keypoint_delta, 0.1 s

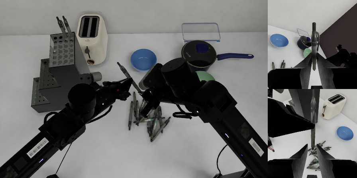R 21 588 284, -61 69 40, 58 5 81, 21. L -23 569 310, 68 23 69, 62 -69 -38, 10. Camera 902, -1 90 44, 100 1 0

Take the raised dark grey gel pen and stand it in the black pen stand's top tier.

R509503506506511488507507499 L484474511494509504505493498
